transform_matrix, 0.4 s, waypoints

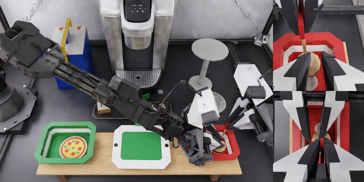R -180 -225 199, 0 56 -83, 100 2 1, 4. L -193 -202 140, -2 -86 -50, -100 2 1, 14. Camera -497 0 668, 68 1 -74, 0 -100 -1
right matrix: -0.023 1.000 -0.004 -0.180 0.831 0.022 0.556 -0.225 0.555 0.010 -0.832 0.199; gripper: 0.004
left matrix: -0.003 -1.000 -0.020 -0.193 -0.503 0.018 -0.864 -0.202 0.864 0.008 -0.503 0.140; gripper: 0.014

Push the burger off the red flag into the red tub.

right matrix: -0.018 1.000 -0.018 -0.181 0.823 0.025 0.568 -0.223 0.568 -0.004 -0.823 0.204; gripper: 0.000
left matrix: -0.002 -1.000 -0.003 -0.188 -0.513 0.004 -0.858 -0.202 0.858 0.000 -0.513 0.141
